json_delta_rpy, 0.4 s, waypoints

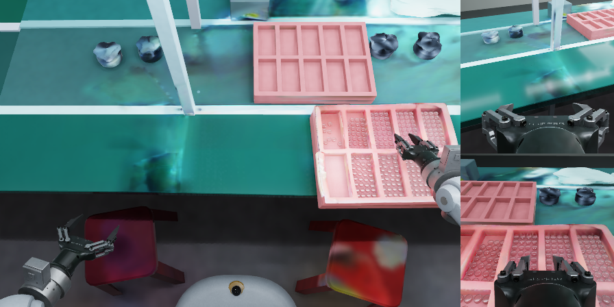R 564 -493 113, 79 2 -61, 2 -100 -1, 40. L 298 353 152, 77 -19 -60, -26 -96 -3, 102. Camera 157 -12 1016, 36 3 -93, 2 -100 -3

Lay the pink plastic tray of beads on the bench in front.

{"right": {"position": {"x": 0.4, "y": -2.7, "z": -30.3}, "rotation": {"roll": 0.0, "pitch": 0.1, "yaw": 0.0}}}
